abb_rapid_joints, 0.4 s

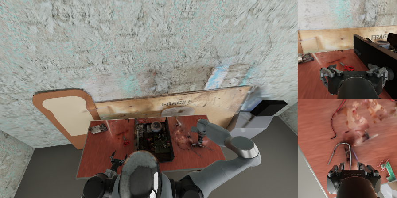R joints -123 -35 52 92 30 -29 -51, 426 -487 94, 0 -20 -98, 98 -19 3, 39. L joints 137 -79 -36 -134 -10 -5 3, 289 214 124, 94 -15 -31, -16 -99 1, 102. Camera -71 -22 1244, 66 2 -75, 5 -100 1
T_ROB_R: MoveAbsJ [-123.3,-35.3,51.8,91.6,29.5,-28.8,-50.9], vmax, fine, tool0;
T_ROB_R: g_MoveTo 38.8;
T_ROB_L: MoveAbsJ [136.6,-79.0,-36.1,-134.0,-10.2,-5.1,3.1], vmax, fine, tool0;
T_ROB_L: g_MoveTo 101.8;

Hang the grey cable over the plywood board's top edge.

T_ROB_R: MoveAbsJ [-128.9,-41.6,50.4,87.5,31.6,-26.8,-48.4], vmax, fine, tool0;
T_ROB_R: g_MoveTo 34.8;
